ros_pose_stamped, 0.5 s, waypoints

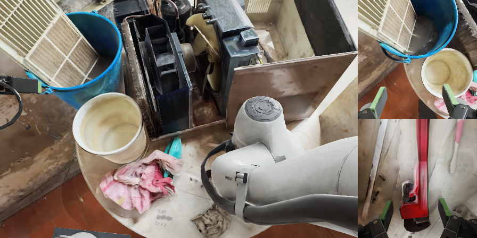R 297 -155 66, -10 -4 -99, -94 -32 11, 77. L 352 368 400, 48 1 -88, 2 -100 0, 91. Camera 100 -28 844, 41 9 -91, 10 -99 -6
right_pose: {position: {x: 0.2974, y: -0.1554, z: 0.0655}, orientation: {x: 0.813, y: -0.580, z: -0.030, w: 0.044}}
right_gripper: {position: 0.0771}
left_pose: {position: {x: 0.3519, y: 0.3676, z: 0.3999}, orientation: {x: -0.968, y: -0.009, z: -0.250, w: 0.001}}
left_gripper: {position: 0.0908}

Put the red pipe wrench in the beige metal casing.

right_pose: {position: {x: 0.2908, y: -0.1546, z: 0.0287}, orientation: {x: 0.814, y: -0.579, z: -0.030, w: 0.043}}
right_gripper: {position: 0.0769}
